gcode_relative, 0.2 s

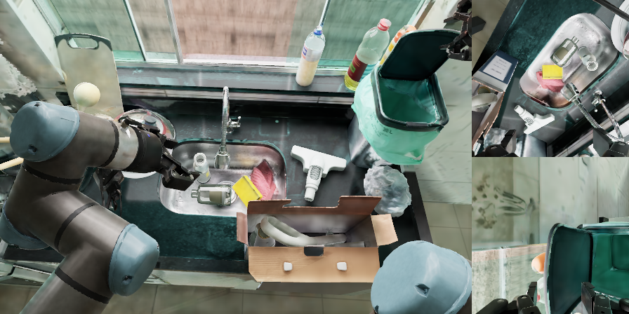R 807 -459 638, 65 -1 -76, -76 1 -65, 55. L 474 139 562, 32 -43 -84, 80 60 0, 88. Camera 185 15 1135, 47 2 -88, 5 -100 0

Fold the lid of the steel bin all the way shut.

T1 G91 G1 X7.2 Y2.1 Z-8.1 A0.0 B0.0 C0.3 S55.8
